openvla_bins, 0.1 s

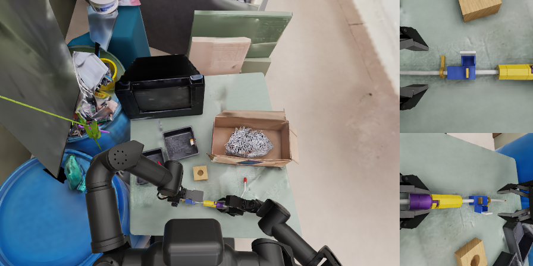R 101 353 1257, -71 17 69, 16 -91 38, 26. L -111 307 1248, -1 35 94, -16 92 -35, 57. Camera 1314, 2 -38 -92

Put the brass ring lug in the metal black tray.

128 128 128 128 128 128 0 134 128 130 127 127 128 138
